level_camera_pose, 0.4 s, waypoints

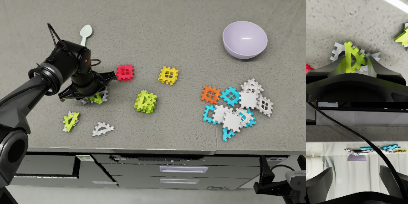R 294 649 159, -8 38 92, -100 -3 -7, 85. L -202 696 376, -1 99 15, -92 5 -39, 35. Camera 715, -3 89 45, 100 3 0
R573662290492538592400497493085 L449674344499599515408505461035

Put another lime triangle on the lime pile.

R574662290492538592400497493085 L449669344499599515408505461000
